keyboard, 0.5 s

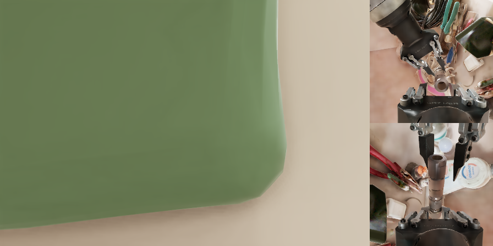R -49 1009 283, -80 53 -28, -56 -83 1, 26. L 0 966 225, -65 42 63, 15 89 -43, 43. Camera 1142, 0 97 24, 100 0 0

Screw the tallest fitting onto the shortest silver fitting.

R> d1 s1 x25 L> r1 s2 z7
